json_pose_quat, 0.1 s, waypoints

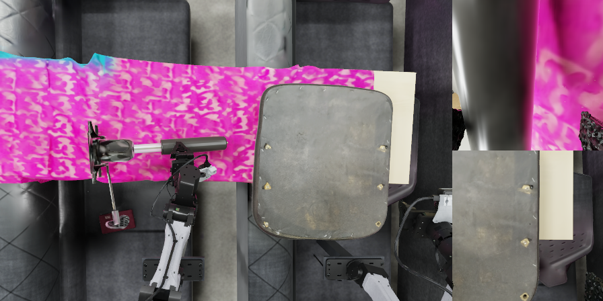R 275 -358 300, 46 0 -89, -3 -100 -2, 94. L 393 288 62, 66 20 -72, -75 11 -65, 81. Camera 450 178 1211, -4 -4 -100, 1 -100 4
{"right": {"position": [0.275, -0.358, 0.300], "rotation": [0.005, -0.972, 0.016, -0.235], "gripper": 0.094}, "left": {"position": [0.393, 0.288, 0.062], "rotation": [0.330, -0.643, 0.670, -0.170], "gripper": 0.081}}

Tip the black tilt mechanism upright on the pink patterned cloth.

{"left": {"position": [0.415, 0.288, 0.063], "rotation": [0.339, -0.640, 0.664, -0.185], "gripper": 0.080}}
